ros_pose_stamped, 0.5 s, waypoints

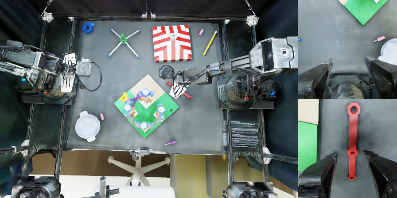R 1 -172 22, 0 2 -100, 83 -55 -1, 43. L -10 257 212, 0 -35 -94, -100 0 0, 56. Camera -218 -22 935, 18 1 -98, 3 -100 0
right_pose: {position: {x: 0.0008, y: -0.1721, z: 0.0223}, orientation: {x: -0.880, y: -0.474, z: -0.003, w: 0.009}}
right_gripper: {position: 0.0427}
left_pose: {position: {x: -0.0102, y: 0.2568, z: 0.2124}, orientation: {x: 0.696, y: -0.696, z: 0.129, w: 0.125}}
left_gripper: {position: 0.0561}

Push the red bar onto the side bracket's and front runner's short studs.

right_pose: {position: {x: 0.0014, y: -0.1760, z: 0.0106}, orientation: {x: -0.882, y: -0.472, z: 0.003, w: 0.002}}
right_gripper: {position: 0.0437}
left_pose: {position: {x: -0.0102, y: 0.2568, z: 0.2124}, orientation: {x: 0.696, y: -0.695, z: 0.128, w: 0.126}}
left_gripper: {position: 0.0565}
